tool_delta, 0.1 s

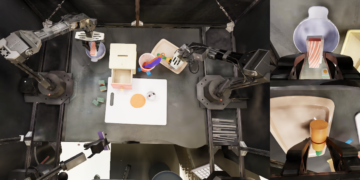R 214 977 369, -20 98 6, -57 -7 -82, 34. L -249 933 429, -2 97 -22, 100 1 -3, 35. Camera 1019, -1 98 20, 100 1 0

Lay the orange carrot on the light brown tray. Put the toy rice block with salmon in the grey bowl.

R496498498500499501466 L513502497499502500465
